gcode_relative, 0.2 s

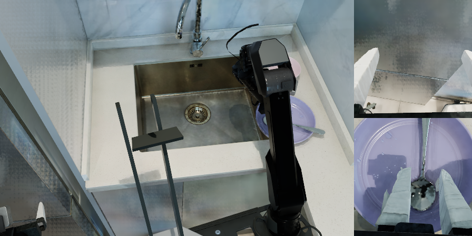R 270 -470 54, -41 -55 -73, -80 60 0, 32. L 144 333 147, 93 1 -38, 0 -100 -4, 101. Camera -233 41 970, 54 -17 -83, -29 -96 0

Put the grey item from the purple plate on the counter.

T1 G91 G1 X-8.0 Y-9.0 Z-13.7 A-0.1 B0.3 C-0.4 S32.1
